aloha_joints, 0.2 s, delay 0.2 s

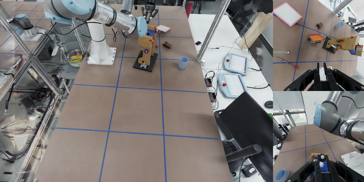R joints 37 -2 74 -168 99 152, 437 -68 434, -18 -69 -71, -97 25 0, 25. L joints -52 -82 -138 -116 -132 -81, 327 323 345, 9 -45 -89, 17 -87 46, 19. Camera 414 -1141 1008, -3 58 -82, 100 6 0
[-0.901, -1.437, -2.406, -2.032, -2.305, -1.410, 0.21, 0.640, -0.040, 1.297, -2.938, 1.719, 2.648, 0.29]

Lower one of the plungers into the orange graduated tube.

[-0.901, -1.437, -2.406, -2.032, -2.305, -1.410, 0.21, 0.625, -0.071, 1.299, -2.904, 1.722, 2.663, 0.00]
